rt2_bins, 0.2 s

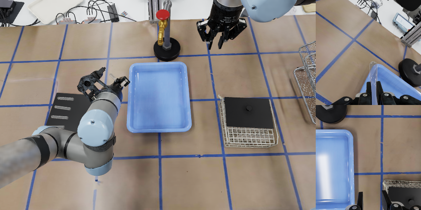R 603 -187 300, 0 0 -100, 2 -100 0, 30. L 557 144 167, 78 1 -62, 38 -80 47, 10. Camera 176 -17 806, 41 2 -91, -2 -100 -3

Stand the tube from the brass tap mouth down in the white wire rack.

0 127 128 128 129 128 128 168 151 96 129 148 104 117 255
